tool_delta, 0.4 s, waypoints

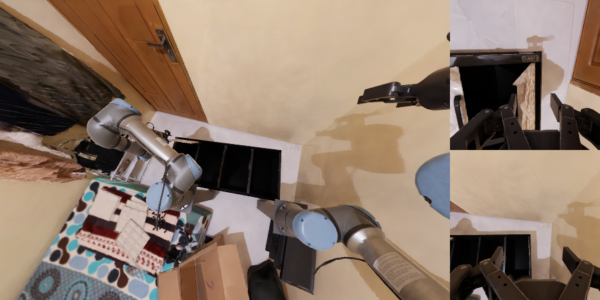R 391 322 238, 8 87 48, 98 1 -18, 88. L -655 1099 522, 4 96 27, 17 -27 95, 53. Camera 1598, -9 94 33, 100 10 0

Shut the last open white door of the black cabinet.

L500471505493500500499
